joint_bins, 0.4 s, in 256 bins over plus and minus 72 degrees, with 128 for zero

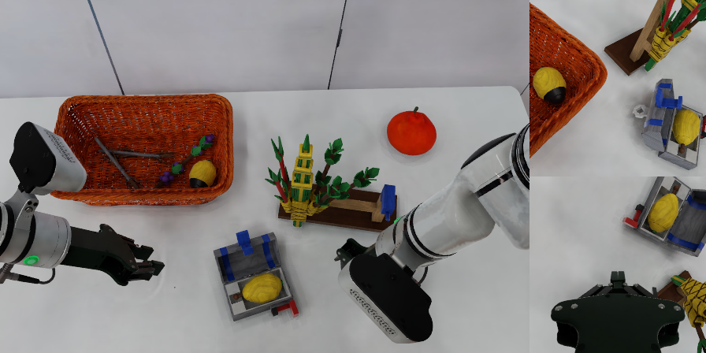R joints 107 86 -51 91 68 23 -13, 323 -127 100, 7 25 -97, 71 66 22, 0. L joints -32 -69 -50 -87 78 -50 -332, 342 143 145, 15 -55 -82, -78 -58 25, 24. Camera 110 -6 764, 50 -1 -87, -2 -100 0

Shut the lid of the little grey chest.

128 128 128 128 128 128 128 0 126 108 123 152 119 129 143 92
